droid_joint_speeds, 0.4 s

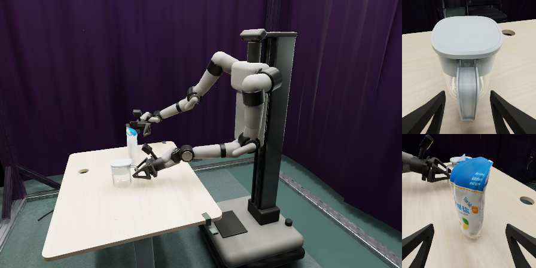R joints -23 25 10 -39 16 -27 -94, 576 -288 121, 36 91 -21, 93 -37 0, 89. L joints 14 -1 -15 -99 -9 18 -1, 610 41 58, 92 -22 -33, -23 -97 0, 54. Torso joints 468. Base. Camera 667 1099 614, -30 -89 -34, -95 32 0

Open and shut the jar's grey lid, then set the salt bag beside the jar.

[0.00, -0.09, -0.02, 0.00, -0.08, 0.00, 0.08, 0.00, 0.22, 0.43, 0.02, -0.60, 0.17, 0.12, -0.32, 0.39, 0.000, 0.000, 0.000, -0.002]
